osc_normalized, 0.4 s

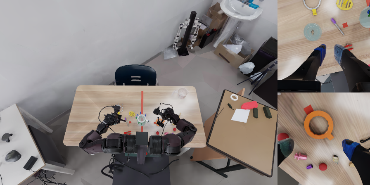R 291 -165 73, 8 14 -99, 87 -50 0, 84. L 261 194 185, 41 -12 -91, -27 -96 1, 14. Camera -195 22 1337, 51 1 -86, 2 -100 0

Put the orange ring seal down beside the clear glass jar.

[0.014, 0.015, -0.128, 0.001, 0.008, -0.015, -0.87, 0.000, 0.000, 0.000, 0.000, 0.000, 0.000, 0.70]
